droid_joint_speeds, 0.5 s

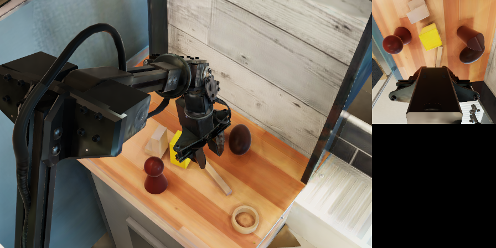R joints 15 28 13 -11 51 -60, 334 65 78, 1 -17 -99, 99 -12 3, 27. Camera 38 -166 672, 43 40 -81, 68 -74 0

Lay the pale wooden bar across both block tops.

[-0.13, 0.13, 0.00, 0.27, -0.20, -0.21, 0.54]
